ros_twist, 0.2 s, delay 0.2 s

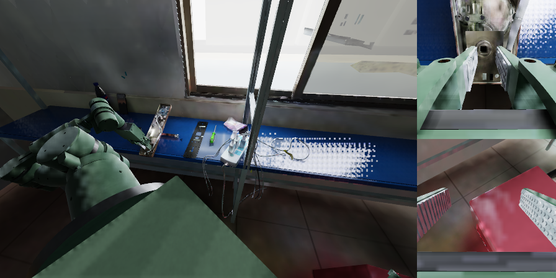R 658 -426 -188, 71 -2 -70, -3 -100 -1, 85. L 249 708 40, 33 22 -92, 56 -83 0, 25. Base. Head 46 40. Camera 93 44 575, 53 56 -64, 71 -70 -1

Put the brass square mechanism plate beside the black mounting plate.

right_twist: {linear: {x: 0.000, y: 0.000, z: 0.000}, angular: {x: 0.00, y: 0.00, z: 0.00}}
right_gripper: {position: 0.085}
left_twist: {linear: {x: 0.005, y: -0.001, z: 0.000}, angular: {x: 0.00, y: 0.00, z: 0.00}}
left_gripper: {position: 0.026}
cmd_vel: {linear: {x: 0.000, y: 0.000}, angular: {z: 0.01}}
head: {pan: 0.00, tilt: 0.00}
